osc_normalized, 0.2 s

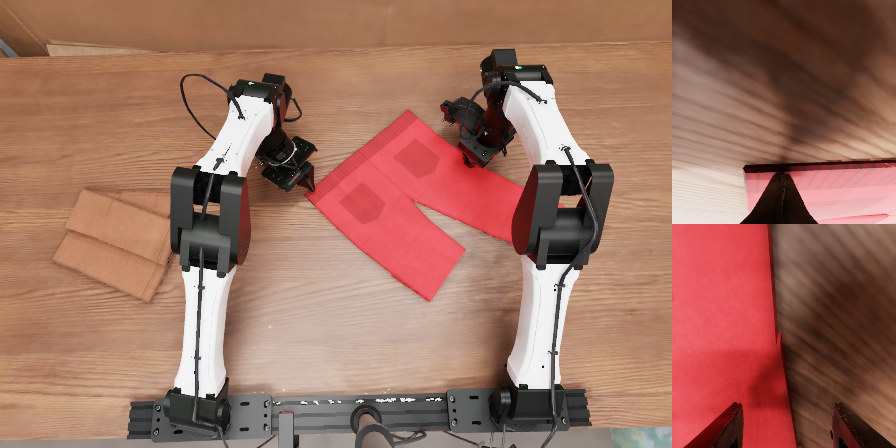R 481 -257 25, 1 0 -100, 68 -74 1, 40. L 423 83 19, -26 -43 -87, 74 -66 10, 0. Camera 35 36 906, 33 0 -94, -2 -100 0

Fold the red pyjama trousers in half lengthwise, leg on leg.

[0.000, 0.000, -0.022, 0.000, 0.000, 0.000, 1.00, -0.002, -0.001, 0.005, -0.006, 0.009, 0.009, 1.00]
